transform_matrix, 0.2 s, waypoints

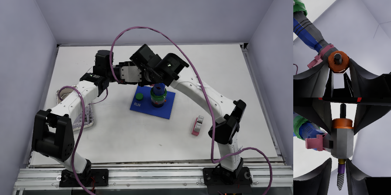R 356 -3 278, 60 15 -79, 78 9 61, 27. L 384 49 248, 47 -77 -44, 76 8 65, 38. Camera -155 47 969, 50 -1 -87, -1 -100 1
right matrix: -0.160 0.784 0.600 0.356 0.985 0.090 0.145 -0.003 0.060 0.614 -0.787 0.278; gripper: 0.027
left matrix: 0.460 0.756 0.465 0.384 0.638 0.082 -0.765 0.049 -0.617 0.649 -0.445 0.248; gripper: 0.038

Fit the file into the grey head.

right matrix: -0.151 0.773 0.616 0.349 0.986 0.078 0.144 -0.031 0.063 0.630 -0.774 0.298
left gripper: 0.000
